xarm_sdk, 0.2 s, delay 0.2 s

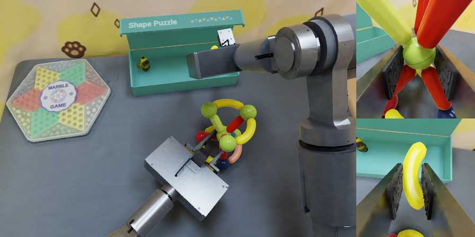R 651 -124 174, 59 14 -80, 23 -97 0, 18. L 490 -140 86, 73 -66 -19, -67 -74 -1, 33. Camera 285 -43 647, 41 1 -91, 1 -100 -1
right.set_servo_cartesian([651.1, -124.4, 174.3, 179.9, -37.1, 13.2])
right.set_gripper_position(162)
left.set_servo_cartesian([489.6, -140.3, 85.8, -176.9, -78.9, -45.2])
left.set_gripper_position(300)

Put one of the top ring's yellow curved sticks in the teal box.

right.set_servo_cartesian([724.7, -144.5, 83.5, 179.9, -37.1, 13.5])
right.set_gripper_position(0)
left.set_servo_cartesian([491.2, -135.9, 84.7, -176.1, -79.0, -45.7])
left.set_gripper_position(237)
